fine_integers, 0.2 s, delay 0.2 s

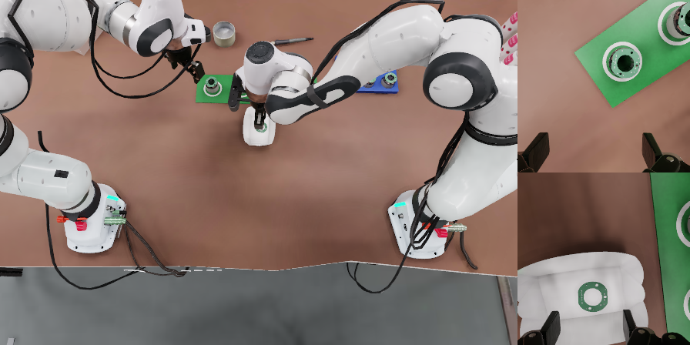R 299 -10 75, 0 0 -100, 99 -13 0, 63. L 417 243 145, 0 0 -100, -56 -83 0, 85. Camera -238 3 1142, 31 -1 -95, 2 -100 1
29905,-1016,7490,23548,20731,6,6327,41749,24260,14484,30019,-9241,-52,8542

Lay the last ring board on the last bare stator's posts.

29693,-970,3539,22492,22012,-195,5372,41741,24247,14484,30017,-9245,-52,8523
